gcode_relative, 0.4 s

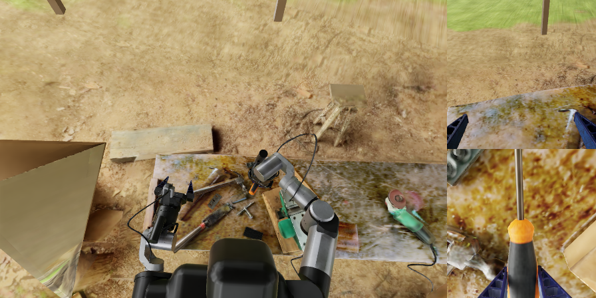R 481 -136 72, 13 5 -99, -47 -87 -10, 29. L 439 225 205, 95 -13 -27, -14 -99 -1, 103. Camera 73 20 1327, 43 1 -91, 4 -100 1

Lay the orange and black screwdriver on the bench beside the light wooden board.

T1 G91 G1 X5.8 Y-5.1 Z-25.3 A0.0 B0.0 C-0.1 S0.0
